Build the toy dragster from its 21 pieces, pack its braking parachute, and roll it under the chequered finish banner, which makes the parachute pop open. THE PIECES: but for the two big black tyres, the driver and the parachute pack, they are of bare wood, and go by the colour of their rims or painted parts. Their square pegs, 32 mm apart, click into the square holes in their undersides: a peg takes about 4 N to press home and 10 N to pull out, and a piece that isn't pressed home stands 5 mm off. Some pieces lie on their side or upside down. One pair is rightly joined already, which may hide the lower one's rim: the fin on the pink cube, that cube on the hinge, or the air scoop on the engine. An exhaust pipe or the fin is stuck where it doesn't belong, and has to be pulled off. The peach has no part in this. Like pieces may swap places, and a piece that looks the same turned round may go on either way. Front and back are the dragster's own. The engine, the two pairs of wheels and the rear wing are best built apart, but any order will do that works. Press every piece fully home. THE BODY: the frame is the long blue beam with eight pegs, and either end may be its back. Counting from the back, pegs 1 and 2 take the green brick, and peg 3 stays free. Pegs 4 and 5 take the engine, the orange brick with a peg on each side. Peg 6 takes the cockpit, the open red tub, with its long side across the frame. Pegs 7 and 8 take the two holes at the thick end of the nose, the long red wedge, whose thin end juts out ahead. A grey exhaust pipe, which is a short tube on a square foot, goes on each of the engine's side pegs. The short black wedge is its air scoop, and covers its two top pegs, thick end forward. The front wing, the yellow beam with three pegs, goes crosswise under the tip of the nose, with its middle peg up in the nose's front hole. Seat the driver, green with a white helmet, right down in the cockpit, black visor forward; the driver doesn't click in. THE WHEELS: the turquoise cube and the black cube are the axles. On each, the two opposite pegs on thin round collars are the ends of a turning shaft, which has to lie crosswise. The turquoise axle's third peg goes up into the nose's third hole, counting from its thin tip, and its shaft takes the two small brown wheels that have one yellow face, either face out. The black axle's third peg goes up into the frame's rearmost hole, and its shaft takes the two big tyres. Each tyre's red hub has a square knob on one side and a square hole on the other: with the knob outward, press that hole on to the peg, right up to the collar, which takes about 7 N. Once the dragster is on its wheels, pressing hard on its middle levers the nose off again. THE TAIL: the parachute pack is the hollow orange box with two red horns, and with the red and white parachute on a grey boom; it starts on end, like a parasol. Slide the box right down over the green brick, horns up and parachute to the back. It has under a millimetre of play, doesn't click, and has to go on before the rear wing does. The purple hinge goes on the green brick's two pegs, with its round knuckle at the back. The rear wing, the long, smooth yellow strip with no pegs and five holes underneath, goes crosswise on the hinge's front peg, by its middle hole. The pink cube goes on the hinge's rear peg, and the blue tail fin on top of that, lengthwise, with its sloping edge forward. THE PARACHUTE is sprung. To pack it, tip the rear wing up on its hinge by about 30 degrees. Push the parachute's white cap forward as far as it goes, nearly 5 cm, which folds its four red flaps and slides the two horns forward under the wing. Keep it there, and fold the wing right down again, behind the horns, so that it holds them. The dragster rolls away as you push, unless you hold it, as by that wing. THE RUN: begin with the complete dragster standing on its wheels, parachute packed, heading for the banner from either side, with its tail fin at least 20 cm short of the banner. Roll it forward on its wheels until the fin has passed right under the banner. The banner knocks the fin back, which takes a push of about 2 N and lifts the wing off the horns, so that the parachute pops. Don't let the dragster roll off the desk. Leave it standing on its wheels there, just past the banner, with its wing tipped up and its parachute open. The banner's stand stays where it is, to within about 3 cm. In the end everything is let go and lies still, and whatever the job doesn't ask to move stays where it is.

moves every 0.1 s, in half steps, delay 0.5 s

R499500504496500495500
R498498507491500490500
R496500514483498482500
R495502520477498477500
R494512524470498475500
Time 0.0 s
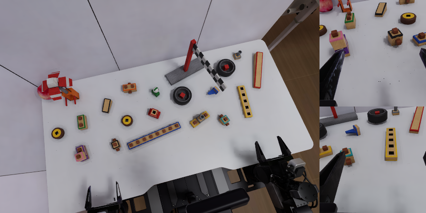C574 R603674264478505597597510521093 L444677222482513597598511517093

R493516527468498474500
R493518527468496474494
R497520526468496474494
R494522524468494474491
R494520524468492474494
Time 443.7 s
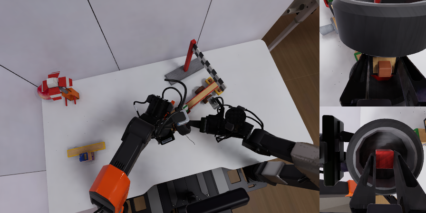C574 R519662278410537521541590516020 L509670273543589513536497407031

R488518480500494494490 L518488499504504493490
R489518482495490495490 L518488499502504493490
R489518482493490496490 L518488499504504493490
R489518482493492496490 L518488499504504493490
R487518483495492495490 L518488499504504493490
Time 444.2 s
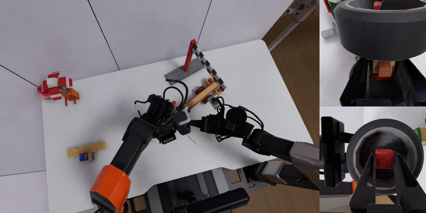C574 R519662278409535521538591514020 L511669274544589515536498407031

R486518481495492495490 L518488499502504493490
R488518480495492497490 L516488500502504493490
R489518482495492497490 L516488500502504493490
R487518483495492497490 L518488499504504493490
R486518481495492495490 L518488499504504493490
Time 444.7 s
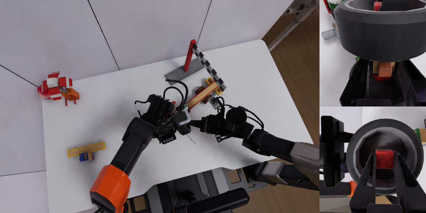C574 R519662278409536521539591515020 L511669274545588515535498406031

R486518481495492495490 L516488500504504493490
R486518481495492497490 L516488500502504493490
R488518480495492497490 L516488500502504493490
R488518480495492497490 L516488500502504493490
R486520481495492497490 L518488499504504493490
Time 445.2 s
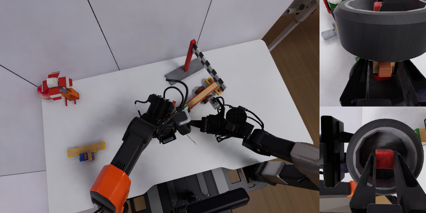C574 R519662278409536521539591515020 L511669274544588515535498406031

R488518480495492497490 L518488499504504493490
R488518480495492495490 L516488500504504493490
R486518481495492495490 L516488500502504493490
R490510488496494499490 L510492499503502495490
R494504493498498501490 L506494500501502498490
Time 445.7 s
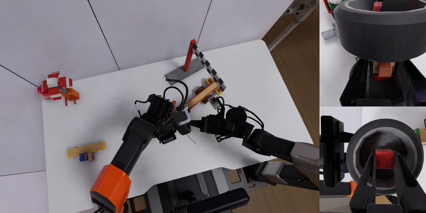C574 R519662278409536521539591515020 L511669274544588515535498406031

R495500497499498502490 L502496501
R496498499501500502490 L501500502499500498490
R496498501 L496502499498498501490
R499496502501502502490 L493506498
R501494502 L493506498
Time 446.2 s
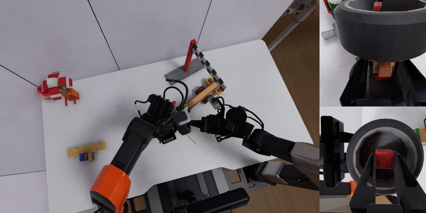C574 R519662278409536521539591515020 L511669274545588515535498406031

R504492499501498502490 L493506496
R504494499 L492506494
R499496498 L490508494495498505490
L488510495495498505490
L488510495495498505490
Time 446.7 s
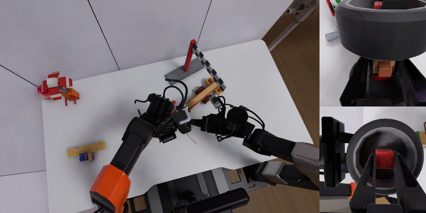C574 R520661279409535523539591515020 L511669275546587517535499406031

L490508494495498504490
L490508494495498504490
L491506496
L493506498
L494506500
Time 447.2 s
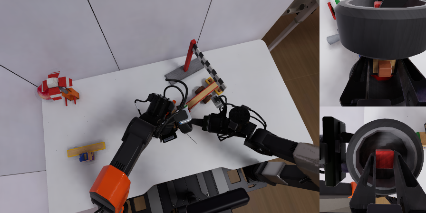C574 R520660279409534523538591516020 L512668275547587517535500406031

L494506500
L494504500
L496504499
L496504501
L496504501
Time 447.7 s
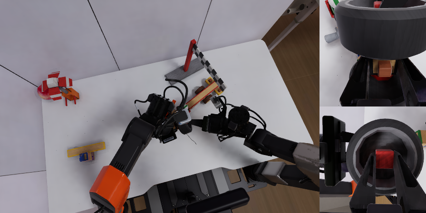C574 R520660279409534522538591516020 L512668275546587516535499406031

L496502501
L498502501
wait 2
R502500501500500500514
R502502501500500500507
R502502499500500500505
R500516494495498495500 L520484505508504492490
R500526492494498493500 L520478505510504491490
R500526492494498493500 L514482498505504495490
R519522486493496491500 L508492498
R535514484493496491500 L504496501
R535500484507498494500 L493498506499494498490
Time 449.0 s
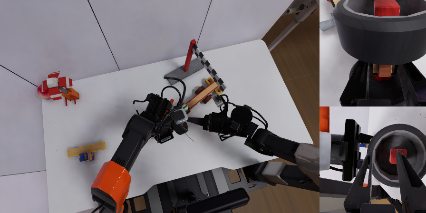C574 R520657280408530524535592518027 L508672275541590513537496407031

R527492486521498492500 L482498511499488496490
R506498486528496490507 L465500516496478495490
R490504486532492487507 L452500520494470493490
R481510483533490485517 L450500520492466494490
R478512481533492485514 L451500518492464494490
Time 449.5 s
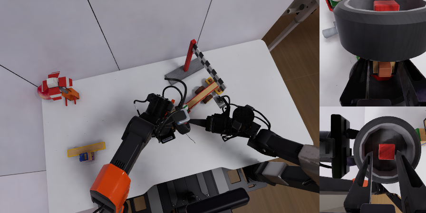C574 R523659278409534522538591516027 L510670275544589515536497407031

R475514478531492485523 L455500517492464494490
R473518476531490485516 L456500514493464496490
R469520478531490483521 L460502513493464496490
R468522476531490483514 L464500512494464493490
R466522474532490481523 L465500510494464493490
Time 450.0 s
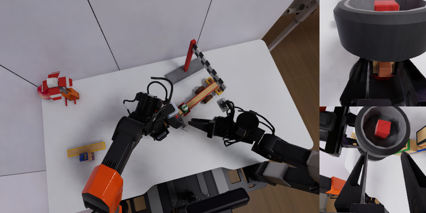C574 R524657277411534530545579542042 L503670278545587520555491417031

R464522475532490481516 L467500507493464496490
R461522473531490483511 L469500507493464496490
R461524473532490481500 L471500508494464493490
R461526473532490481500 L472500506494466493490
R458526474532490481500 L474500505494466493490
